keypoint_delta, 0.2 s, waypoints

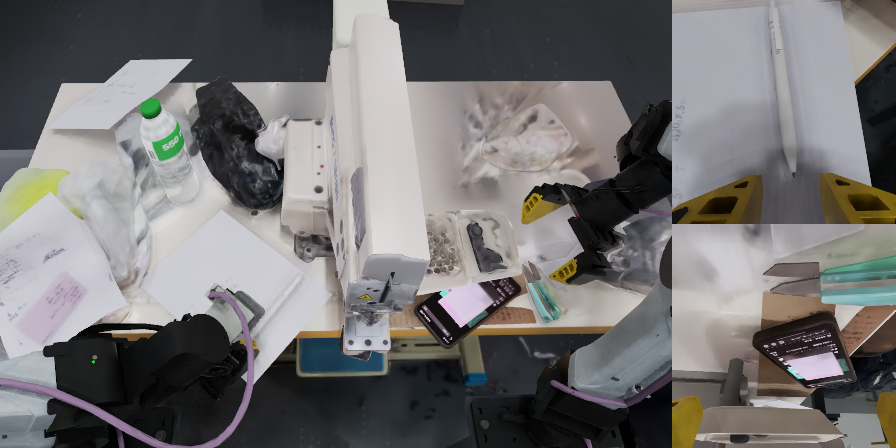R 329 618 342, -50 86 -11, 21 0 -98, 94. L -128 669 210, 42 74 52, 76 2 -65, 30. Camera 706, 2 85 52, 100 -2 0

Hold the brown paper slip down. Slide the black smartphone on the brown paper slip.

R500500500499500504501500496 L501483499497496510502497501
